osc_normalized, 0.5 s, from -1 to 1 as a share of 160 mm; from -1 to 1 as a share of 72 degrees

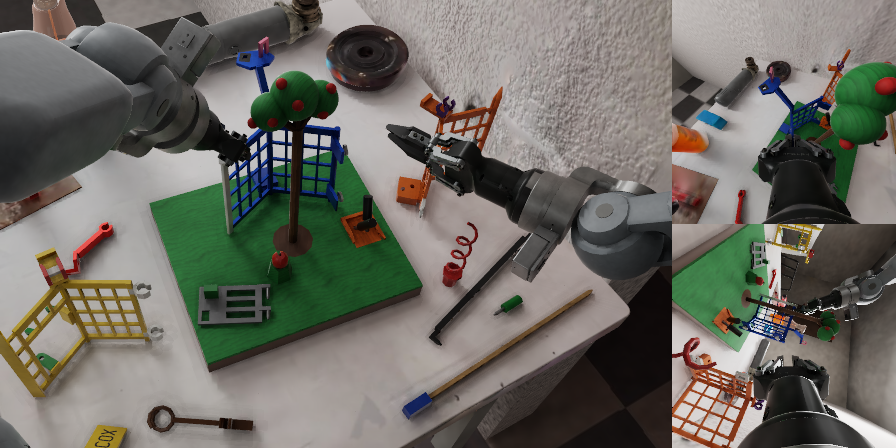R 573 -161 201, 84 54 -10, -9 30 95, 19. L 639 16 158, 29 -48 -82, -85 -53 1, 5. Camera 66 184 845, 51 -28 -81, -38 -92 8

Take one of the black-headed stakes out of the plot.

[-0.148, 0.071, -0.238, -0.243, 0.050, -0.067, 0.43, -0.009, 0.006, -0.012, 0.002, 0.004, -0.001, 1.00]
